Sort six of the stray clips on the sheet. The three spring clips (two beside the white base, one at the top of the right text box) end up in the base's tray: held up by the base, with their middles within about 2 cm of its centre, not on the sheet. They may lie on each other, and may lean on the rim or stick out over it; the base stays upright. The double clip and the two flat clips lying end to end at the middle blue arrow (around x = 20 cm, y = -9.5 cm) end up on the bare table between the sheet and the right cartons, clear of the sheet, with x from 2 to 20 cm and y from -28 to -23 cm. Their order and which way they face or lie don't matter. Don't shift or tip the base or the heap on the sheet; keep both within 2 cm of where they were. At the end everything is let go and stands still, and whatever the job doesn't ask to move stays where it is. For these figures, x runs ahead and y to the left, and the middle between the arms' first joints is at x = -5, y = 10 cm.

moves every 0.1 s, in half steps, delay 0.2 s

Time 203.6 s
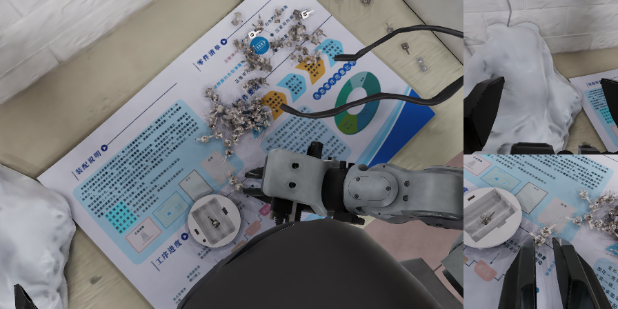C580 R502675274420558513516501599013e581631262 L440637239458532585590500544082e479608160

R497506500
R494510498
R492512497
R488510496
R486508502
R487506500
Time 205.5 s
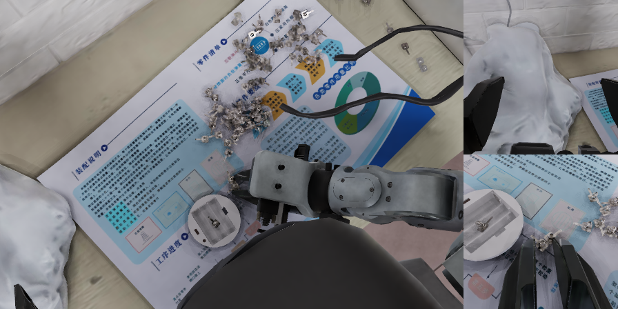C580 R499678274420558512516502599013e578634262 L440637239458532585590500544082e479608160

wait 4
R500500500500502500488
R500500500500502500488
hold
hold
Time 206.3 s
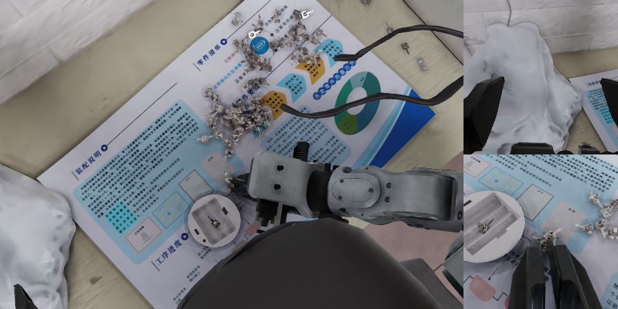C580 R498678274419558512516502599004e578634262 L440637239458532585590500544082e479608160

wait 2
R506494499
R508488499
R504474498502498501497
R498462499
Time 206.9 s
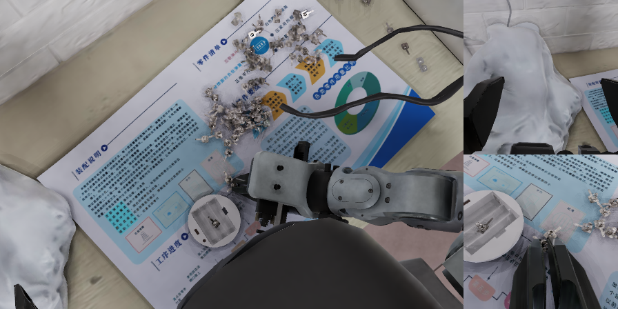C580 R499678274420559513516501599004e578634262 L440637239458532585590500544082e479608160

R482462484499496504497
R474472472496496505497
R472482465496496505497
R476490466
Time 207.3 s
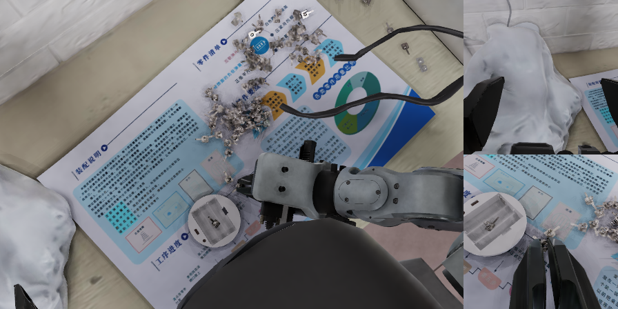C580 R499674273421560513515499599004e579633262 L440637239458532585590500544082e479608160

R478494473
R479494478
R482494481
R485494483
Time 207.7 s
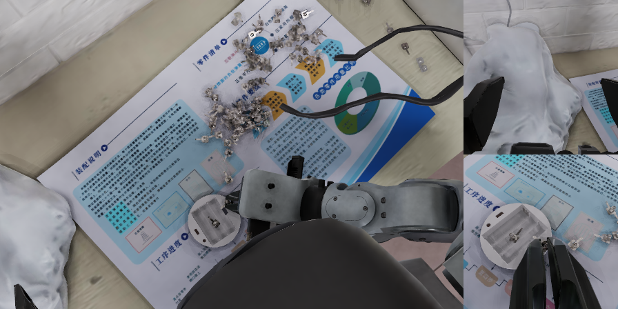C580 R496674268421560511515501599004e577635261 L440637239458532585590500544082e479608160

R487498487
R487502490501496506498
R488504493
R492504494
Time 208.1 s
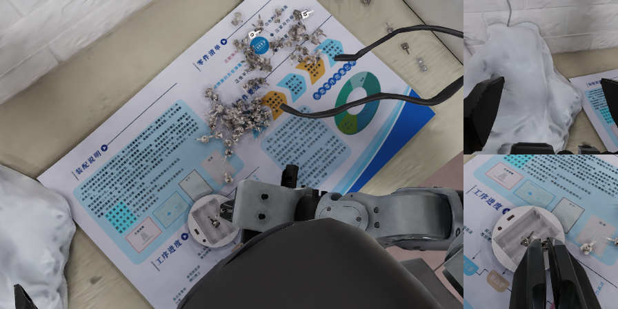C580 R495675266421560511514501599004e575637261 L440637239458532585590500544082e479608160

R494502495
R495496496
R495496496
R495496496
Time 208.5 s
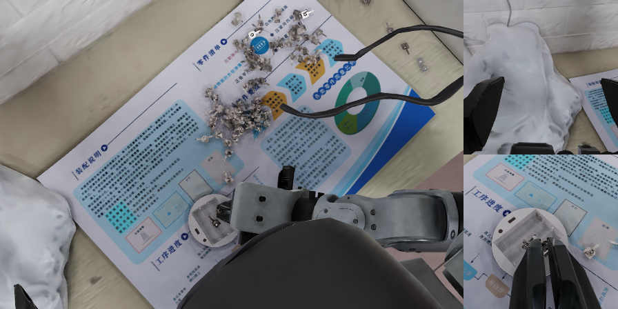C580 R494675265420559511514500599004e575637261 L440637239458532585590500544082e479608160

R497496498
R497496498
R497498498
R497498498
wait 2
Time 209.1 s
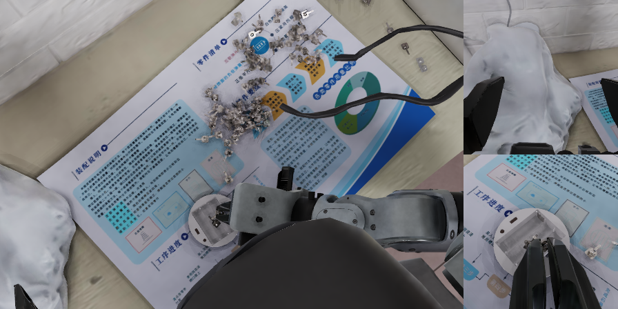C580 R494675265420559510513501599004e575637261 L440637239458532585590500544082e479608160

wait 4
R499498502500500500514
R500498500500500500510
R507494508500502500506
R512488514
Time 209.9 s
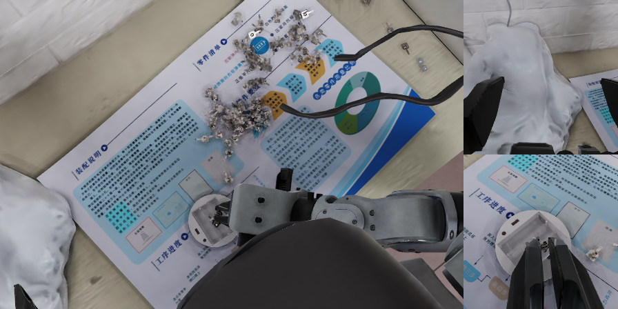C580 R493675265419558510513501599009e575637261 L440637239458532585590500544082e479608160

R518488529
R518490532498504499500
R515494527
R513496523
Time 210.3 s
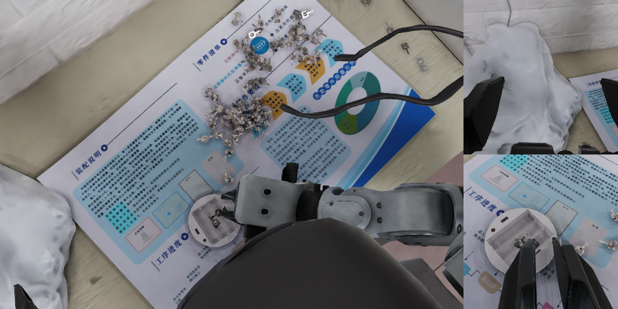C580 R495674268420559511514499599013e576636262 L440637239458532585590500544082e479608160

R514500521
R513500523
R512502520
R509502517
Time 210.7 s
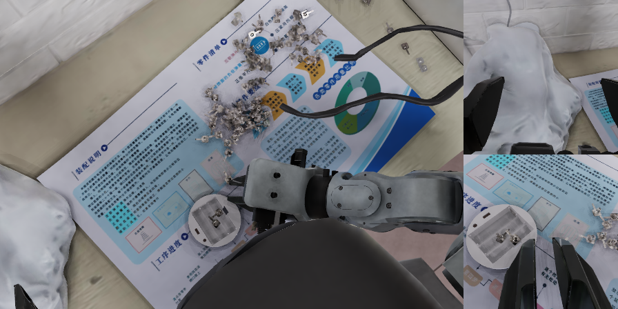C580 R497673272420559512515500599013e578634263 L440637239458532585590500544082e479608160

R509508515497504500500
R509510515
R509512512
R505506509
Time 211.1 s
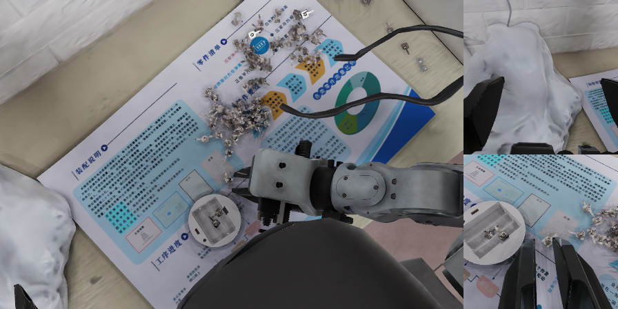C580 R499674274420558512515500599013e579632263 L440637239458532585590500544082e479608160

R505504507
R503502505
R505502504
R505502504
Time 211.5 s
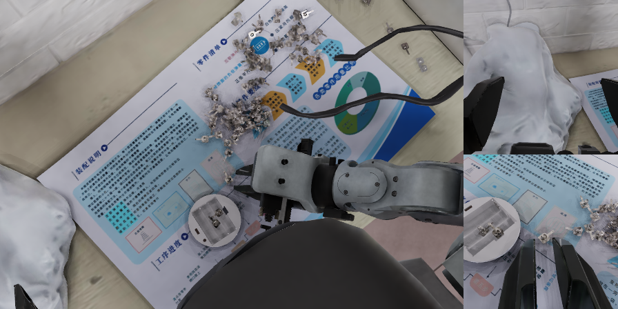C580 R499675275420558512516501599013e579632263 L440637239458532585590500544082e479608160

R505502504
R502500504
hold
hold
hold
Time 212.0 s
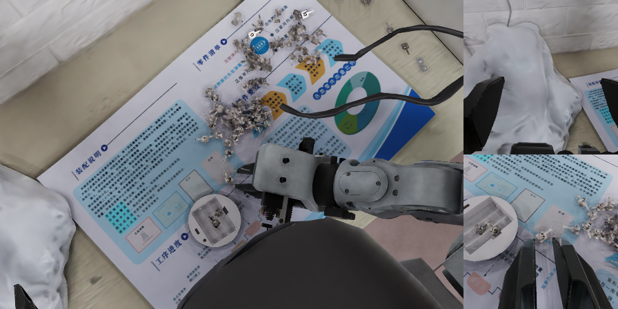C580 R499675276420558513516501599013e579632263 L440637239458532585590500544082e479608160

hold
R497504500
R497508500
R492512501
R487510500
R484506500
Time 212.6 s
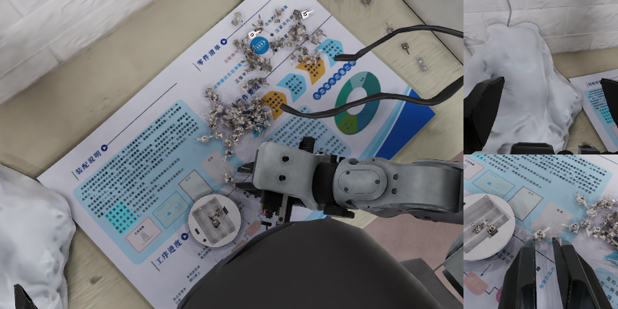C580 R500676276420559513517501599013e579633263 L440637239458532585590500544082e479608160

R487508500
R486508502
R489508501
R492506501
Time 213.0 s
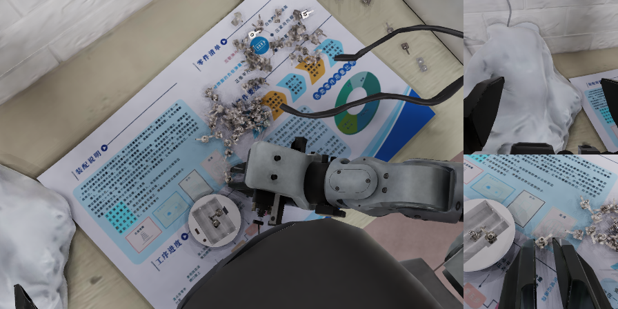C580 R497677276420558512517502599013e577634264 L440637239458532585590500544082e479608160

R493506499
R493504499
R496502499
hold
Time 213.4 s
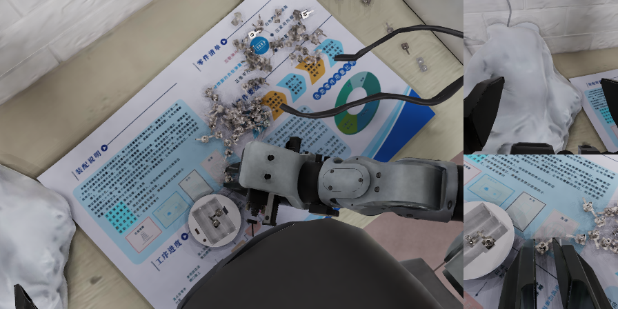C580 R496678276420559512517502599013e576635264 L440637239458532585590500544082e479608160

hold
hold
R498502499503500500488
R498500499503500500488
hold
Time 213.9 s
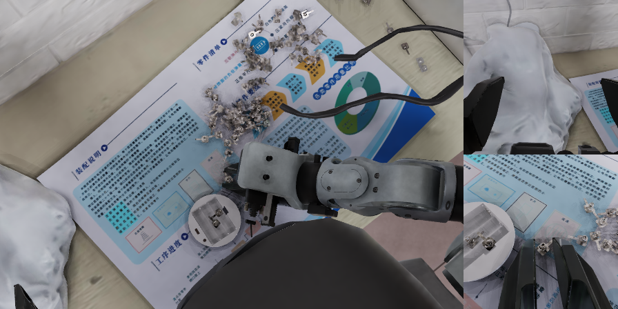C580 R495678276420558512517502599009e575636264 L440637239458532585590500544082e479608160

hold
hold
hold
R503490500
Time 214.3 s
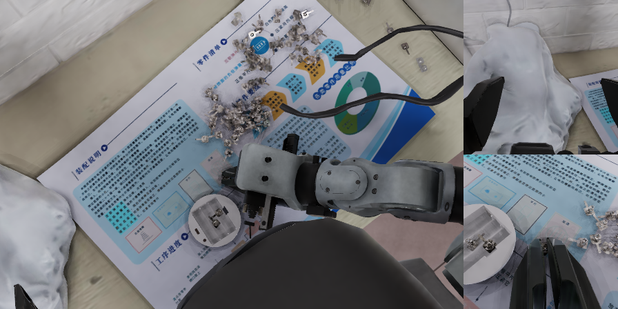C580 R495678276420558513516501599004e575636264 L440637239458532585590500544082e479608160

R504478501
R501468488500498500498
R497460478
R495472458498498503498
R493484451
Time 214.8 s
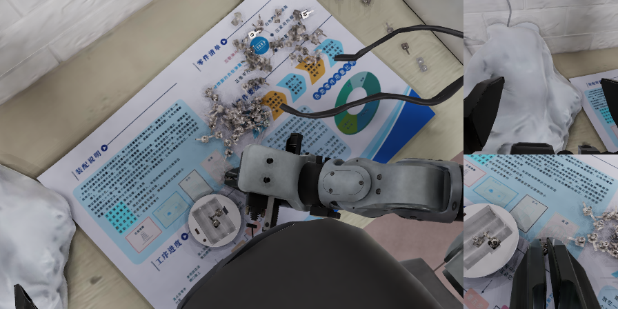C580 R496675275421560513515500599004e576635264 L440637239458532585590500544082e479608160

R491492450
R491492460
R493496467500498503498
R493498474
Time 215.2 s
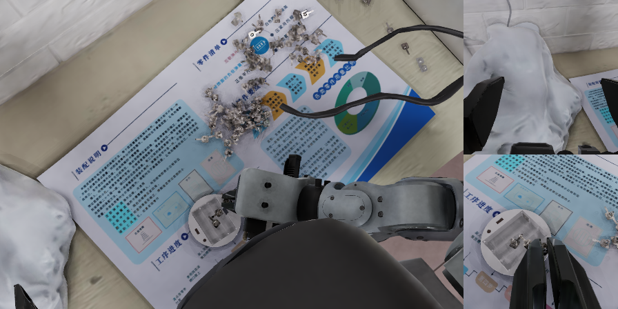C580 R495673268421560511515501599004e576636262 L440637239458532585590500544082e479608160

R495500478
R493500479
R497500485
R497504488499498502498
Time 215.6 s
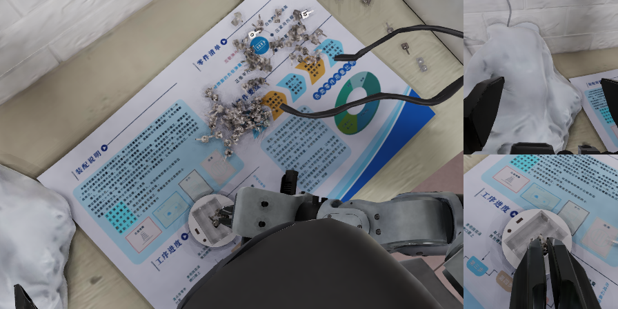C580 R495673264420560511514500599004e575637260 L440637239458532585590500544082e479608160

R497508490
R496508492
R495502493
R495498496
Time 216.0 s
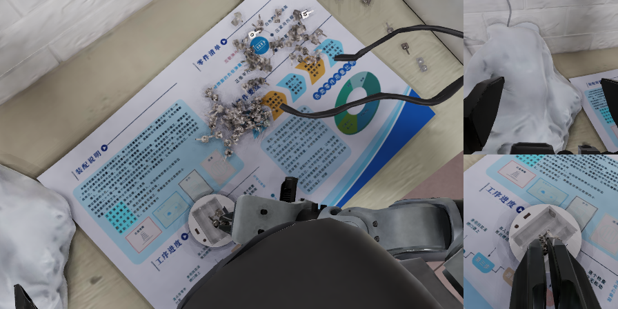C580 R495675262421560511513500599004e575637260 L440637239458532585590500544082e479608160

R495494496
R495494496
R495494496
R497496498
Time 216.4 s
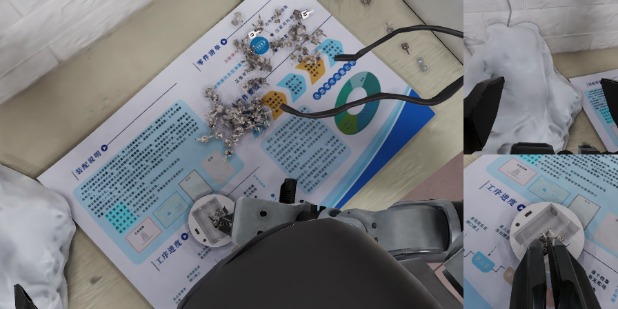C580 R495676262421560511513500599004e575637260 L440637239458532585590500544082e479608160

R497496498
R498498499
hold
hold
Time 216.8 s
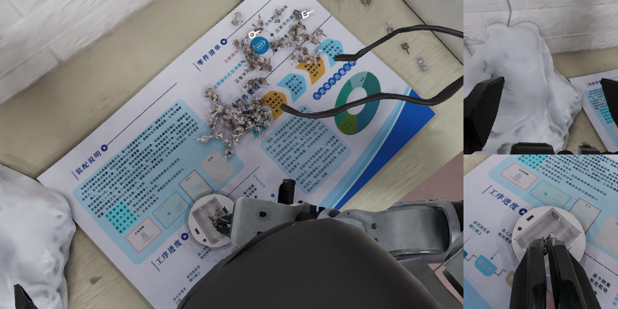C580 R494675261420559510513501599004e575637260 L440637239458532585590500544082e479608160

hold
R500500500500500500522
R500500500500500500522
R502492501500500500515
R502484501
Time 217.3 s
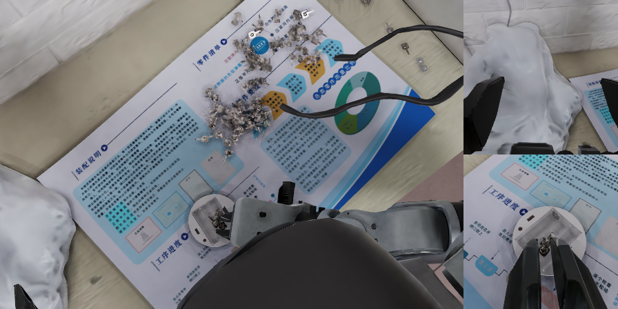C580 R494675261420559510513501599015e575637260 L440637239458532585590500544082e479608160

R508472506500502503500
R511468511
R527468524
R538470533499504502500
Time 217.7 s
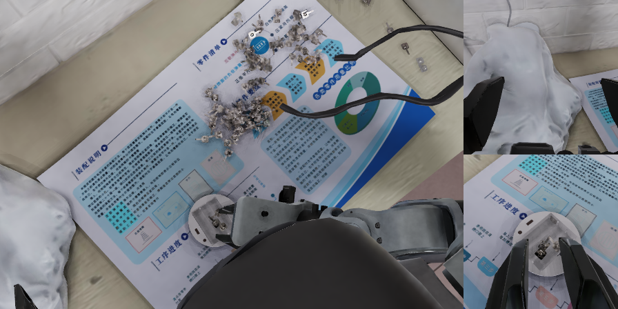C580 R495672262419558511513500599023e576636260 L440637239458532585590500544082e479608160

R545472540
R537472537498504506500
R530476536499502507500
R522478530499502507500
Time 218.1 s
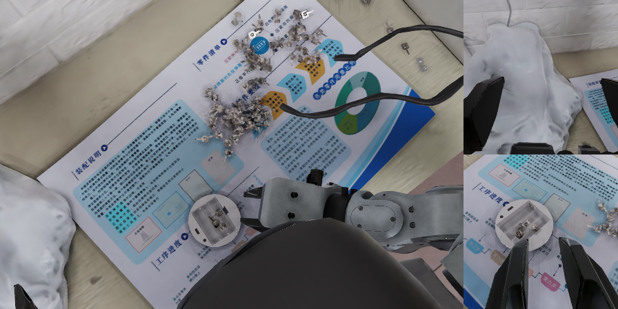C580 R502669267420559512515500599023e583629261 L440637239458532585590500544082e479608160

R513484523
R512490520
R512492517e507476513
R515496517e507474513
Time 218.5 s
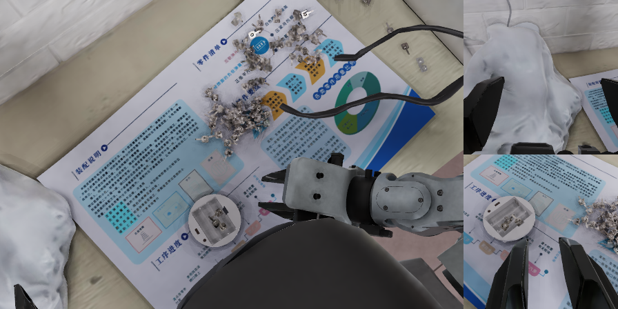C580 R506666271419557512515500599023e587622261 L440637239458532585590500544082e479608160

R513494516
R512494517
R514494518
R512496517
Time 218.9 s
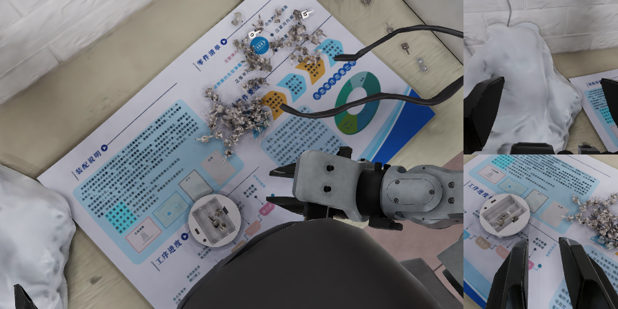C580 R509665272419557512515501599023e588619263 L440637239458532585590500544082e479608160

R507498513
R503498510
R501500508
R502500507
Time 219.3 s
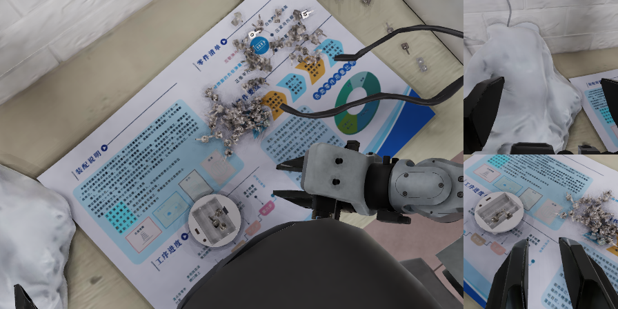C580 R510664274419557512515501599023e589616263 L440637239458532585590500544082e479608160

R502500507
R501498506
hold
hold
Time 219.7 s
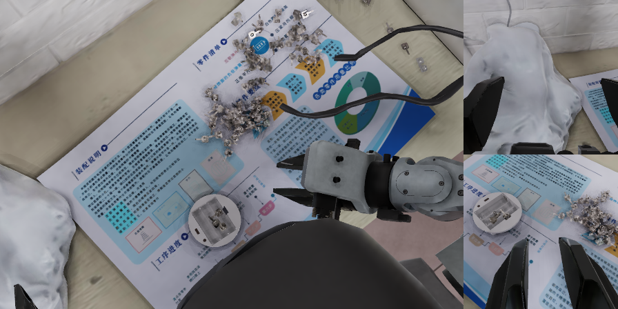C580 R511664274419557513516501599023e589616263 L440637239458532585590500544082e479608160

hold
hold
hold
hold
